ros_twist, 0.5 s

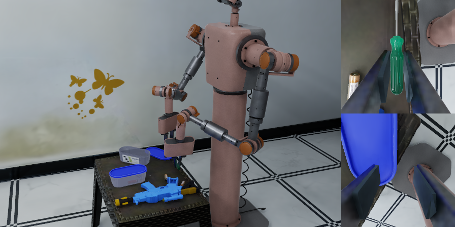R 301 -124 72, 0 0 -100, -87 -50 0, 37. L 332 94 47, -3 -28 -96, -100 9 1, 13. Camera 934 1684 941, -32 -88 -34, -94 34 0

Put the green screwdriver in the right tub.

right_twist: {linear: {x: 0.000, y: 0.000, z: 0.000}, angular: {x: 0.00, y: 0.00, z: 0.00}}
right_gripper: {position: 0.036}
left_twist: {linear: {x: 0.122, y: -0.131, z: 0.087}, angular: {x: -0.20, y: 0.13, z: 0.71}}
left_gripper: {position: 0.005}
